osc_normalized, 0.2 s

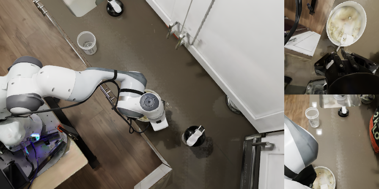R 557 -388 120, 10 -12 -99, 88 48 3, 25. Camera 382 -466 1548, 12 14 -98, 80 -61 1

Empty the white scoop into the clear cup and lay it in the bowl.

[0.022, -0.017, -0.012, 0.011, 0.037, -0.115, 0.43]
